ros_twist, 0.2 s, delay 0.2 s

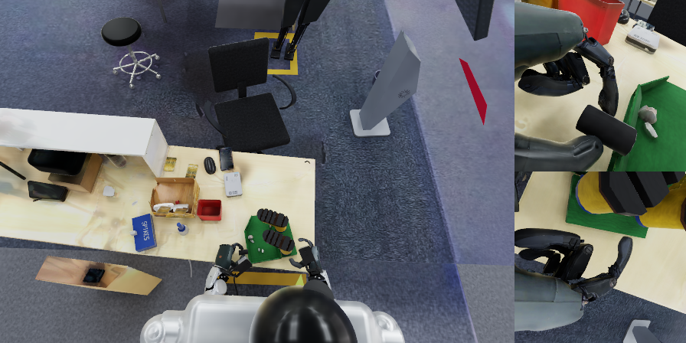R 288 -140 135, 41 80 -43, 89 -46 -1, 65, tips 23 81 132, 2 173 141, -23 94 76, -48 99 82, -69 120 74. L 298 93 38, 32 -72 -62, -94 -15 -31, 21, tips 20 -65 80, 9 -133 136, -18 -101 65, -33 -120 76, -54 -128 64. Camera 46 55 1357, 45 -2 -89, -1 -100 2

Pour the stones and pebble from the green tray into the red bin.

right_twist: {linear: {x: 0.000, y: 0.000, z: 0.000}, angular: {x: 0.00, y: 0.00, z: 0.00}}
right_gripper: {position: 0.070}
right_thumb: {thumb_x: 0.000, thumb_y: 0.000, thumb_z: 0.000}
right_index: {index_x: 0.000, index_y: 0.000, index_z: 0.000}
right_middle: {middle_x: 0.000, middle_y: 0.000, middle_z: 0.000}
right_ring: {ring_x: 0.000, ring_y: 0.000, ring_z: 0.000}
right_little: {little_x: 0.000, little_y: 0.000, little_z: 0.000}
left_twist: {linear: {x: 0.010, y: 0.164, z: 0.046}, angular: {x: 0.07, y: -0.22, z: 0.04}}
left_gripper: {position: 0.000}
left_thumb: {thumb_x: 0.000, thumb_y: 0.000, thumb_z: 0.000}
left_index: {index_x: 0.000, index_y: 0.000, index_z: 0.000}
left_middle: {middle_x: 0.000, middle_y: 0.000, middle_z: 0.000}
left_ring: {ring_x: 0.000, ring_y: 0.000, ring_z: 0.000}
left_little: {little_x: 0.000, little_y: 0.000, little_z: 0.000}
